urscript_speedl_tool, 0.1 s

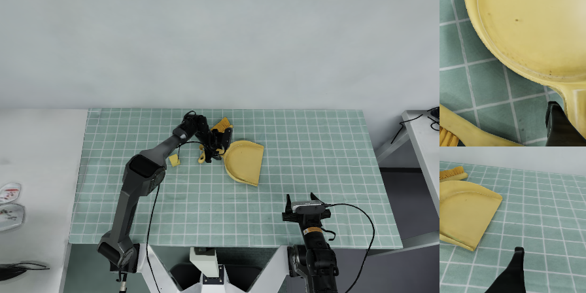R 257 868 258, -1 45 89, 100 -8 5, 70. L -13 989 475, 35 93 -11, -20 -4 -98, 25. Camera 1031, -1 89 46, 100 1 0

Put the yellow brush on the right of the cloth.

speedl(in_tool([0.103, -0.044, 0.061, 0.15, -0.44, 0.27]), a=5) # right
rq_move(77) # right
speedl(in_tool([-0.017, 0.207, -0.089, 0.22, 0.02, -0.51]), a=5) # left
rq_move(223) # left
